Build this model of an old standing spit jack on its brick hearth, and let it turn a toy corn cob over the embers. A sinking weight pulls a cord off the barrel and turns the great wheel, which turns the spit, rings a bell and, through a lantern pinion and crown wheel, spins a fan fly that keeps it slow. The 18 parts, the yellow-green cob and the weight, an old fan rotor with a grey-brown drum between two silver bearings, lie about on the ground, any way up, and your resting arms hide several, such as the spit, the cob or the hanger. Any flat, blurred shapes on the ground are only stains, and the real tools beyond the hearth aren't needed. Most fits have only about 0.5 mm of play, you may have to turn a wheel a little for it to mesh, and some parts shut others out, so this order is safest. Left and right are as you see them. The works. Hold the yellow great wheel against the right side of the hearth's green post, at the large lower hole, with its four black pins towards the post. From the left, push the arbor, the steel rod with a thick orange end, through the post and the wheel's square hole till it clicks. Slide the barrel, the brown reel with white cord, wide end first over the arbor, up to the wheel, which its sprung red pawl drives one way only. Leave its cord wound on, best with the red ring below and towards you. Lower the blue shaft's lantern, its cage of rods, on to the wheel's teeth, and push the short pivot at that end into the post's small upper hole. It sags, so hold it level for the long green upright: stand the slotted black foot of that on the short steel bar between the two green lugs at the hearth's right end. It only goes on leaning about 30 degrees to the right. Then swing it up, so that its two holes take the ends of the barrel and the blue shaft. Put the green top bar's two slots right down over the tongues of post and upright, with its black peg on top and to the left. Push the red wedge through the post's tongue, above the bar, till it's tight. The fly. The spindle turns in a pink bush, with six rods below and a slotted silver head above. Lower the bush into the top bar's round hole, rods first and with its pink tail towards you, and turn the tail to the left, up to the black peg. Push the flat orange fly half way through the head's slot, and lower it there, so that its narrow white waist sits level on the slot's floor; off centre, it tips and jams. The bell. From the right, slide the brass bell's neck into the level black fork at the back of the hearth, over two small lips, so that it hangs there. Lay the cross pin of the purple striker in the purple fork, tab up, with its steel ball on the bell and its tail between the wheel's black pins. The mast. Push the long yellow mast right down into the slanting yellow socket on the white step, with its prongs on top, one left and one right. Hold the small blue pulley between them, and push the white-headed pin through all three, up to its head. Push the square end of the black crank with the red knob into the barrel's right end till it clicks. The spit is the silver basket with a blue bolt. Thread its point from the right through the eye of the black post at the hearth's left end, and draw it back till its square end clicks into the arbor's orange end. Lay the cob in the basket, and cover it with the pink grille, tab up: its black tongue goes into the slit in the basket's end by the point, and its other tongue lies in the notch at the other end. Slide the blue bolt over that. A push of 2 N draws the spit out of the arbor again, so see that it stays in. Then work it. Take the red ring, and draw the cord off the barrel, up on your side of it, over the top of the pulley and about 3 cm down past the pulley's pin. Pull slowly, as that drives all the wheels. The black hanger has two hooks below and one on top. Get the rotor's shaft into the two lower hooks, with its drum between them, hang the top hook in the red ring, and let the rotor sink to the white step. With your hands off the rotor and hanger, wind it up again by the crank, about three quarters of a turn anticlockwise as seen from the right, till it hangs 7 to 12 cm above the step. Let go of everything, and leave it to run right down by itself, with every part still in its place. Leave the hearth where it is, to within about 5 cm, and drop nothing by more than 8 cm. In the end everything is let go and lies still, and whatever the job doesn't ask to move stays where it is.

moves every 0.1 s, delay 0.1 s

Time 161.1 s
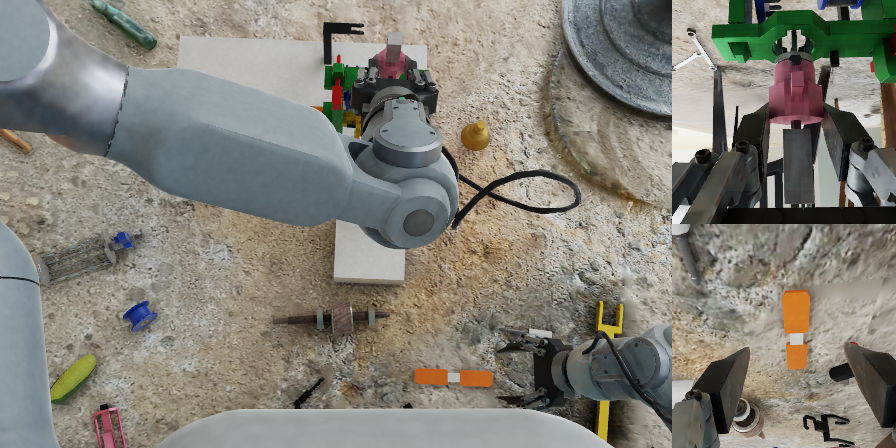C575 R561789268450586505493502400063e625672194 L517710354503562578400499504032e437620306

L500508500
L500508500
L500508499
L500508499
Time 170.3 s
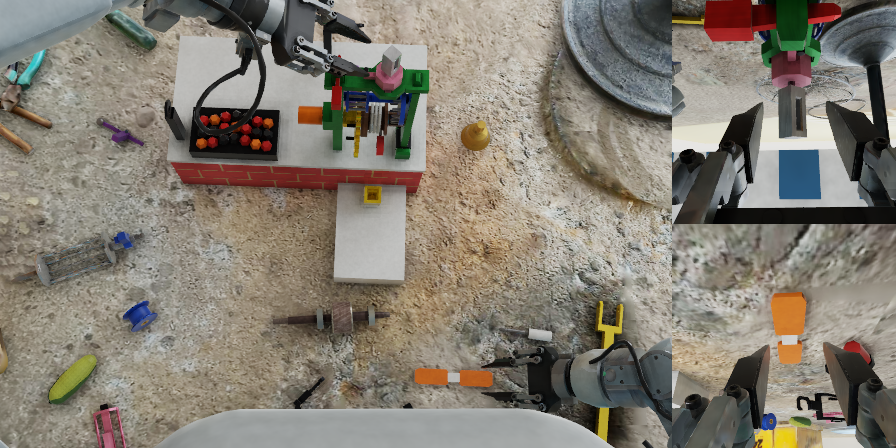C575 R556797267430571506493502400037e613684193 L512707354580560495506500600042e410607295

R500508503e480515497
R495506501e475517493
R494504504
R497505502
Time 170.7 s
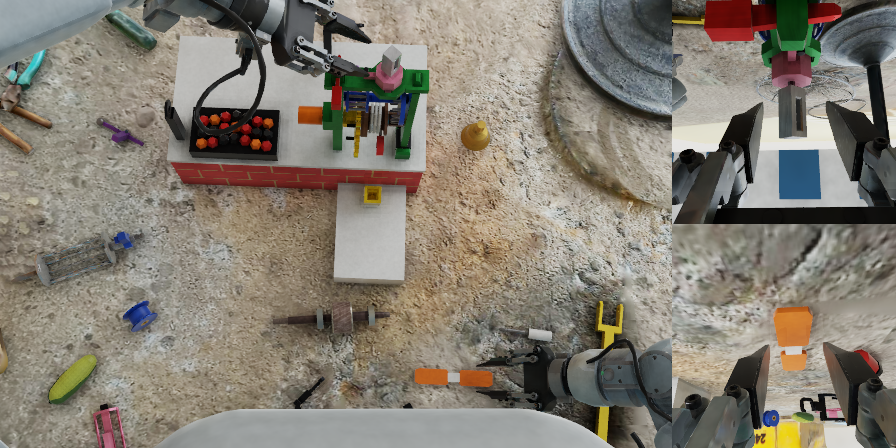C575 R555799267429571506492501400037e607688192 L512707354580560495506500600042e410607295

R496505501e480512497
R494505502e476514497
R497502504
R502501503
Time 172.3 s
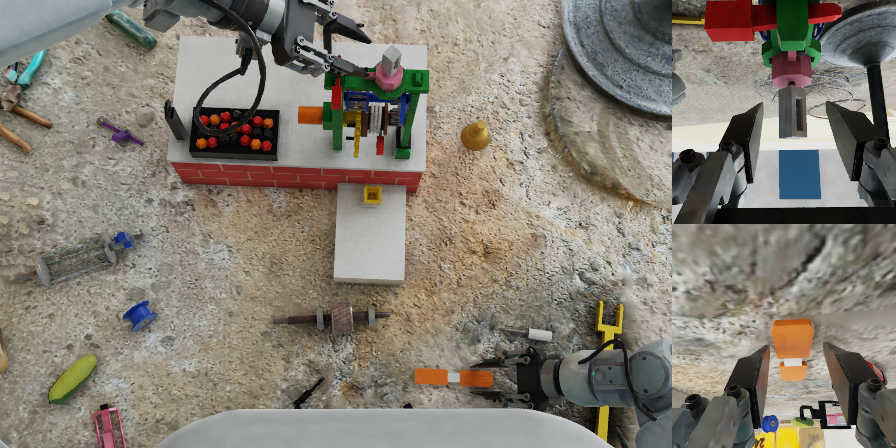C575 R553802267429571506492501400037e598693191 L512707354580560495506500600042e410607295

R502502502
R501502501
R501502501
R500500500
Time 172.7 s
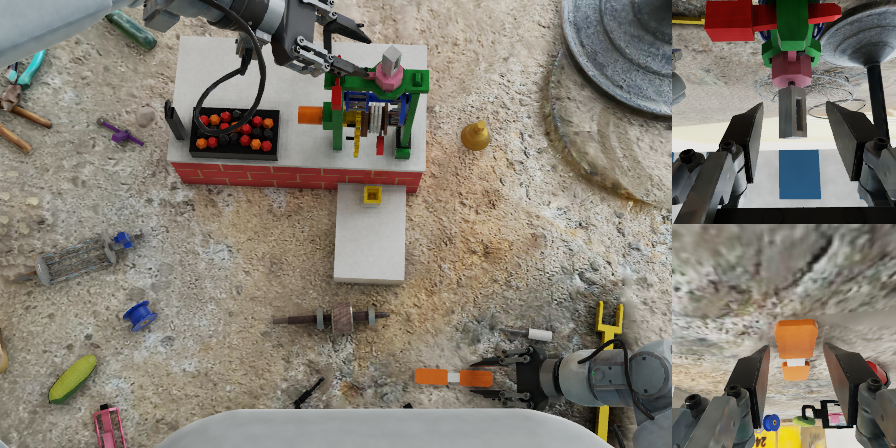C575 R553802268429570506492502400037e596694191 L512707354580560495506500600042e410607295

hold
hold
hold
hold
R500500500500500500463
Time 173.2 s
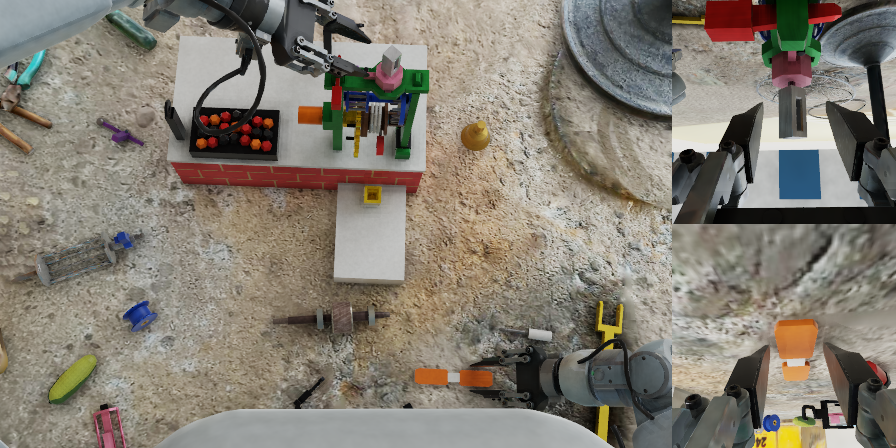C575 R553802268429571506492501400037e596694191 L512707354580560495506500600042e410607295

R500500500500500500463
R500500500500500500474
R500500500500500500478
R500500500500500500478
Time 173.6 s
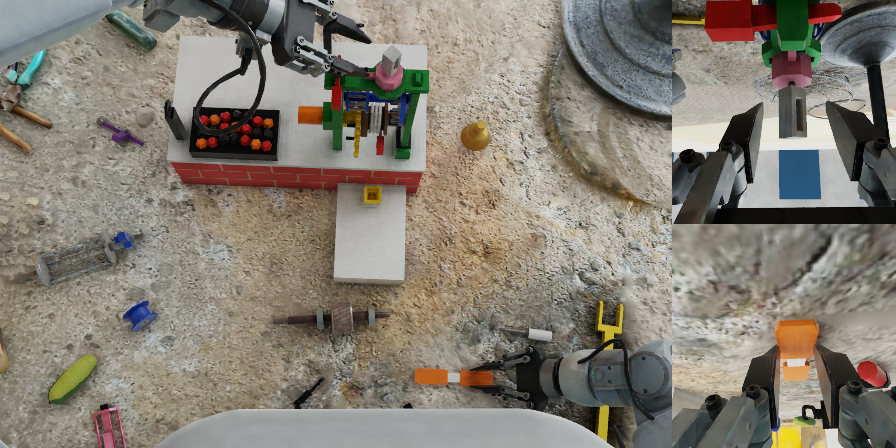C575 R553802268429571506492501400023e597694190 L512707354580560495506500600042e410607295

R500500500500500500478
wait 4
R500490500
R500480500
R501475501
R501474501
R501484500e497498493
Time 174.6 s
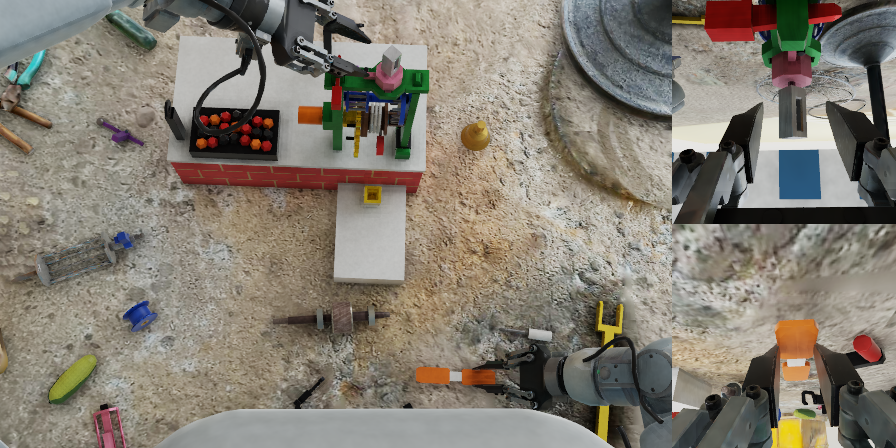C575 R553794268429571507492501400023e597692188 L512707354580560495506500600042e410607295

R501494500e494501497
hold
hold
hold
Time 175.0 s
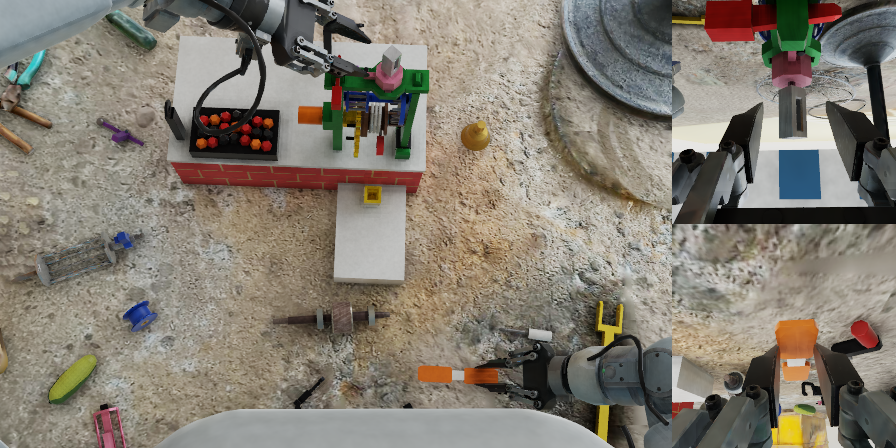C575 R553792268430571507492502400023e596691184 L512707354580560496505500600043e408608294

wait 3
R499487508505501498490 L496500499498496498507
R498474516510503497490 L491500497495491496507
R498467520512504496490 L488501496494489496505
R498467519512503496490 L489502495494489496500
R498466520512503496490e483494479 L490501495494489496500
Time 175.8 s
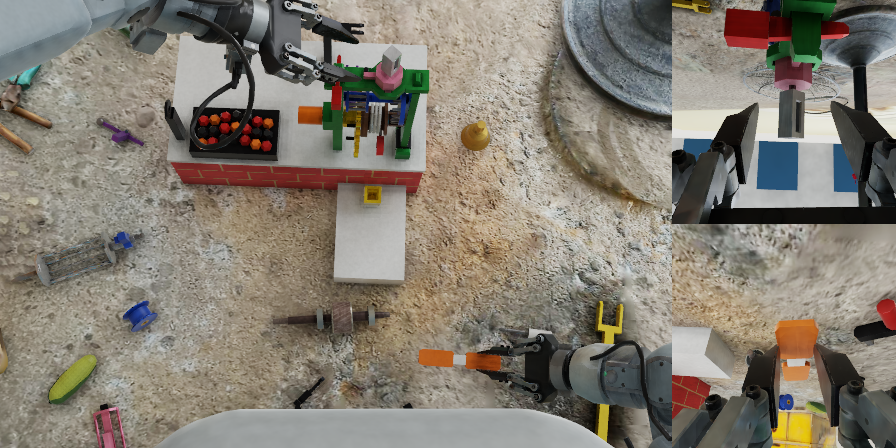C575 R553780276434572522489519402023e593688177 L507708352584555504490508599049e402609290

R498467519511504496490e481495481 L489502495494489496500
R498467520512504496490 L490502495494488495500
R499467521512504496490 L489502494493488495500
R498469519512504496490 L490502493493489496500
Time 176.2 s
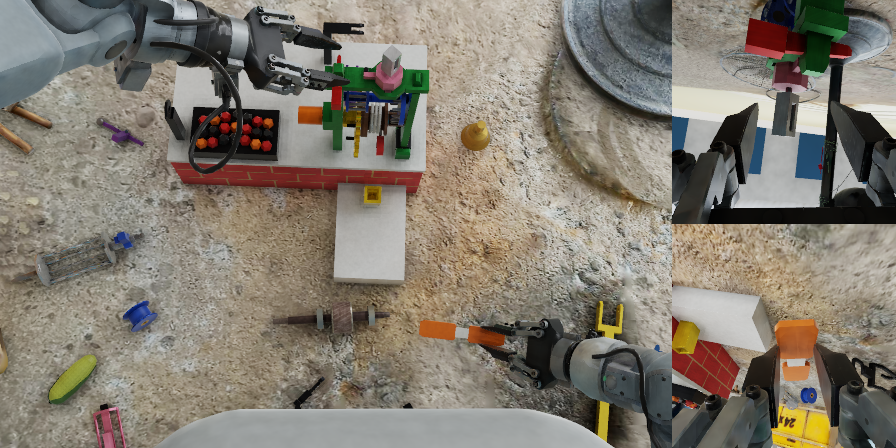C575 R552768283439571535485534407023e589686171 L503708351586550512477516596049e396611285

R498469520512504496490 L490501495494489496500
R497469520512504496490e499488486 L489501495494489495500
R498471519511504496490e505488489 L489502495494489496500
R496472516511503496490 L489502495494489496500
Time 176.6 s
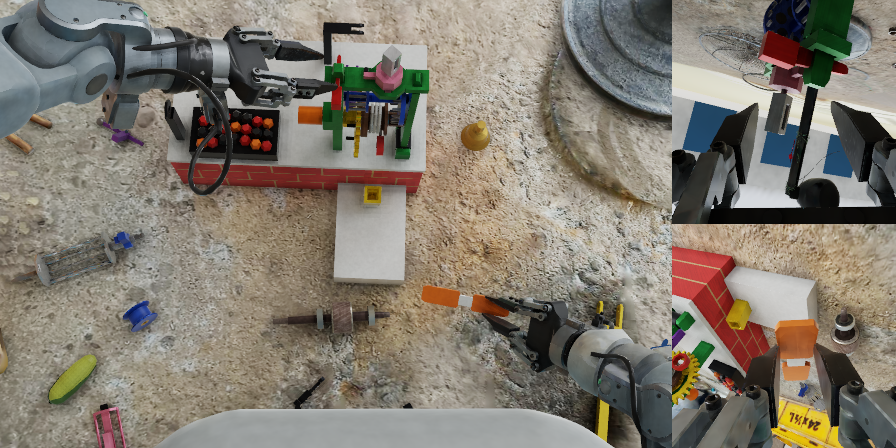C575 R552756292446567551482550415023e586683166 L499709349586547522463526589049e390613279

R496471519512503496490 L489501494494488495500
R496474518511503497490 L490502495494489496500
R497473519512503497490e503491493 L490502495494489496500
R497471521513504496490e506490493 L489501496493488495500e484510481
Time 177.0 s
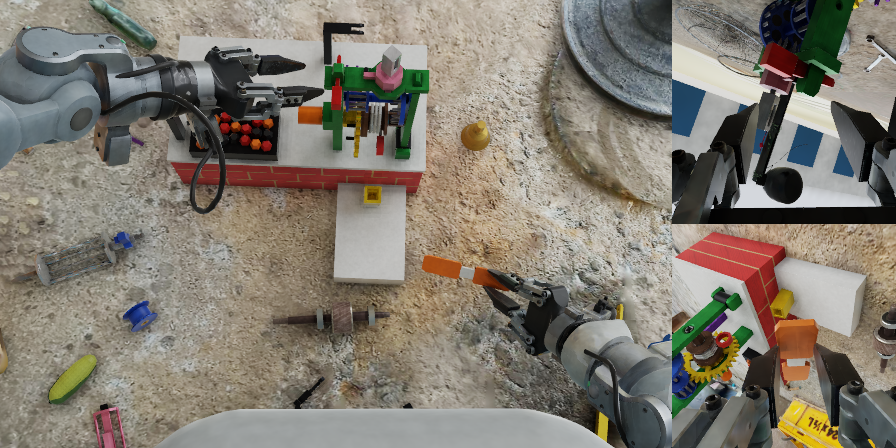C575 R551744301453558566482567428023e583680162 L494710347584543534450537578049e383615272

R496477515510503496490 L490501495494490495500e486510482
R495476516511503497490 L490500495494489495500
R496474521513504496490e500497497 L488500496493487495500
R496478517510503497490e508496500 L491501496495490496500
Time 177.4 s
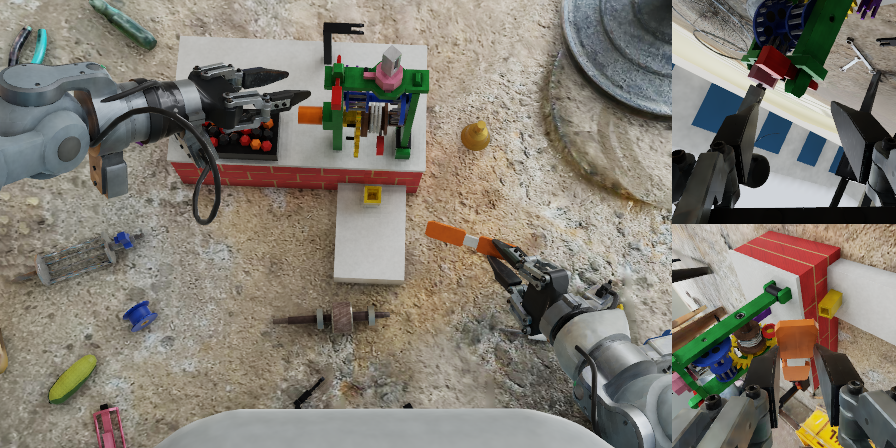C575 R550733309460549577482579441023e583679160 L489710345580541543441547565049e379618265

R494479517511502497490 L491502496494489496500
R496476521514504495490 L487503497492487495500
R496481517510504497490e504501503 L490502497494490496500
R496479519510503498490e510503506 L490504498494490496500
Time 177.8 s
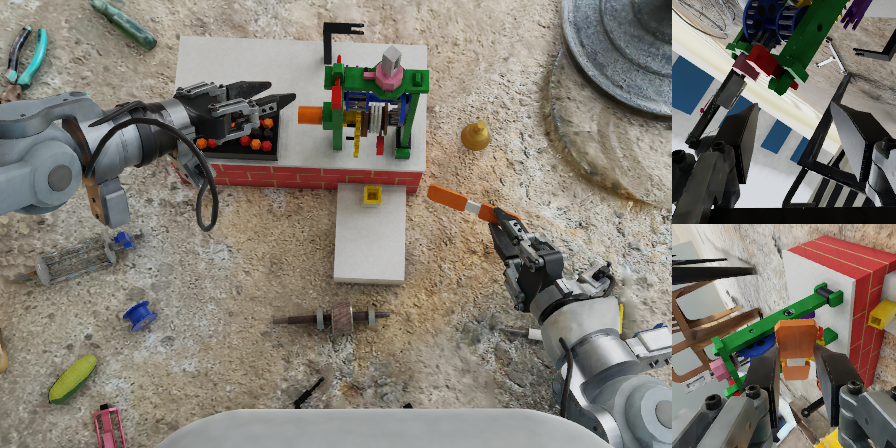C575 R550725316466538586484588455023e582680161 L485712343575541551435556551049e376620260

R496475524514503495490 L487505498491487495500
R496482518511503497490 L489505498493491497500
R496485517510503498490e505507509 L490504499493491497500
R498481524514505495490e508511514 L485506500491487495500
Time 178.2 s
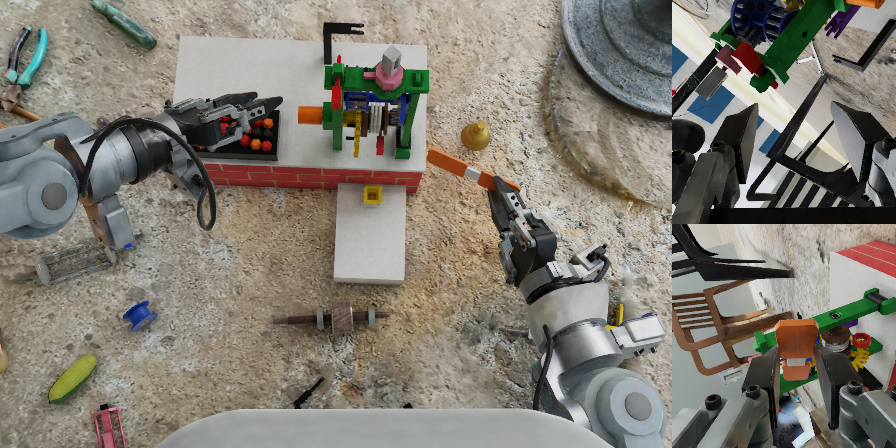C575 R549717323471526592487594470023e583682163 L482713342570542557432564536049e374621256

R495486517510503496490 L489505499494491497500
R494488517510502497490 L490506499493491497500
R498481524514504495490 L486507500490487495500
R494479528516505495490e500520525 L482509499489484494500e494507486
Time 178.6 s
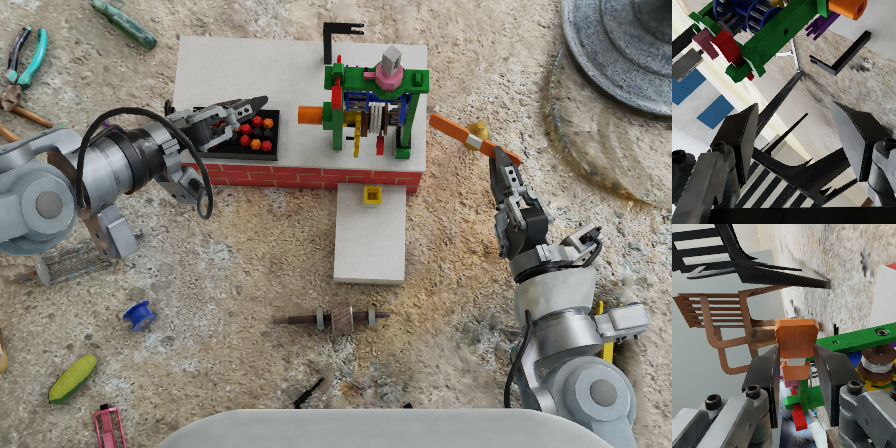C575 R548709331478510597493599489023e584686169 L477716341563546563432572517049e373622253

R490481526515505496490e504519527 L484508499490486495500
R489490517509502497490 L490505499493491497500
R485498508503500499490 L492503500494493498500
R483500503 L491503501494492497500
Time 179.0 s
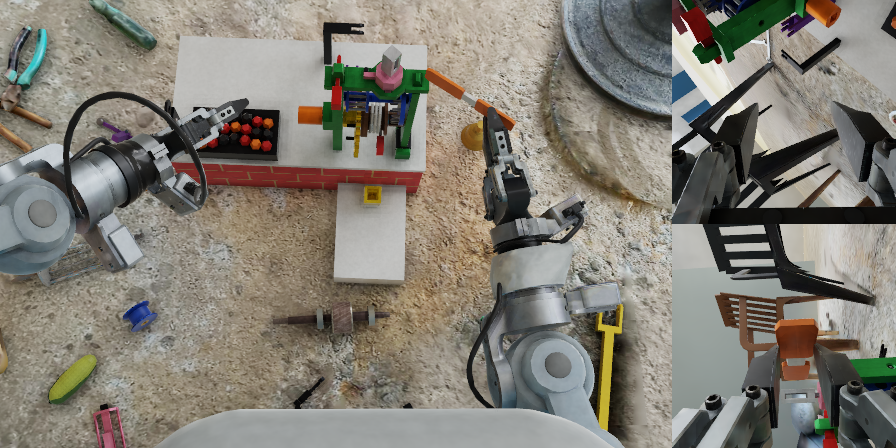C575 R544704338482497598497600503023e583692176 L472719340556550566435576498049e371623249

R482500501501500500490e508503509 L491503501495493497500
R486500501e513502510 L492504500496494498500
R488500501 L494503500497495499500
R493500501 L494503500497495499500
